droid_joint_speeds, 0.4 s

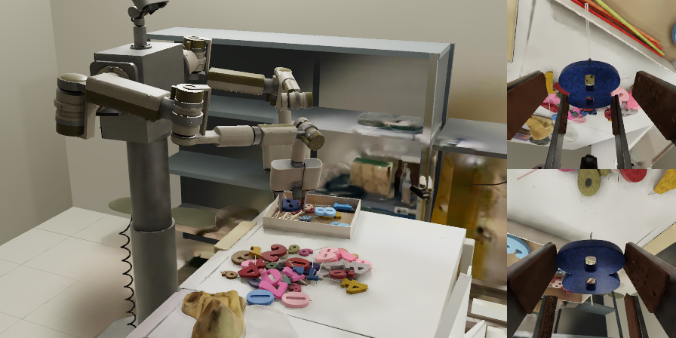R joints -9 86 -52 100 79 106, 510 -21 129, -15 26 -95, -88 -48 1, 63. L joints 8 72 -84 98 -66 -6, 484 27 147, 16 -32 -93, 87 49 -2, 83. Camera 979 -1683 882, -32 88 -34, 94 34 0

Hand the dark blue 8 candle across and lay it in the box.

[0.00, 0.00, 0.00, 0.00, 0.00, 0.00, 0.38, 0.08, 0.05, 0.07, 0.06, 0.04, 0.02, 0.00]
